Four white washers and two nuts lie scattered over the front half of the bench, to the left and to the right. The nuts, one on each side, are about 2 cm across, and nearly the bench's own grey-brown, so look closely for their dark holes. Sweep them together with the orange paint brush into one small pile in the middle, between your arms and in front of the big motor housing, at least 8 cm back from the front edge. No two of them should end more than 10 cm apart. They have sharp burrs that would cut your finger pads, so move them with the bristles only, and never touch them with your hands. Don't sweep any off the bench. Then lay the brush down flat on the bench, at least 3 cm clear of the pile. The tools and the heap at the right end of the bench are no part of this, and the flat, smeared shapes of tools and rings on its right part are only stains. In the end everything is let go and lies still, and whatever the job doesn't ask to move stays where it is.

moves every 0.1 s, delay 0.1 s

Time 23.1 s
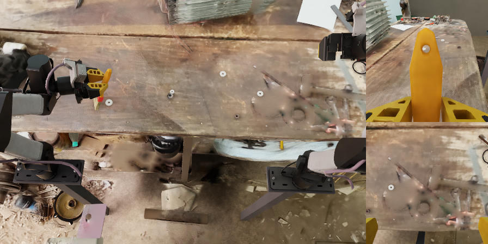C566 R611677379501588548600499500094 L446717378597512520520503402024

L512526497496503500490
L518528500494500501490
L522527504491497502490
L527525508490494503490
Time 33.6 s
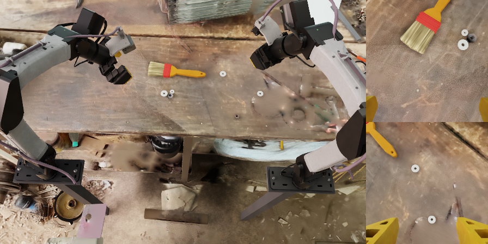C566 R562703395468586540575497566053 L457721395554582520544493411093

R471520502498485500500 L473467502507491497500
R470517503500485500500 L473467502507491498500
R467514507502484501500 L469469499505490498500
R461516508501482501500 L462467498505488499500
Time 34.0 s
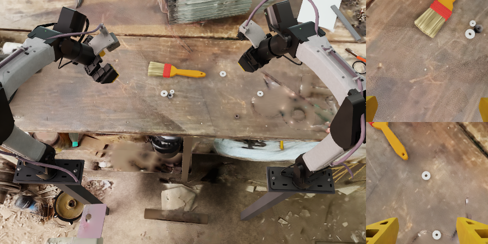C566 R554710397463587534565497576053 L446717393551583525553493416093

R468511507501486502500 L473469501507491498500
R467506509503485503500 L473470501507492498500
R464505510504484503500 L469471498505491499500
R458509511503482503500 L462469497505489499500
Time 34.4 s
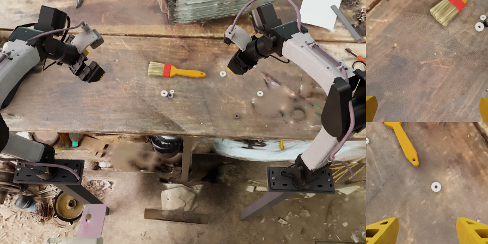C566 R545717399460587528554498584053 L435712392546584529563492423093

R466508508502485502500 L474469501508493499500
R466507508502485502500 L473467502509494499500
R463506510503484503500 L470466500508493500500
R458510511503482503500 L463461500509491500500
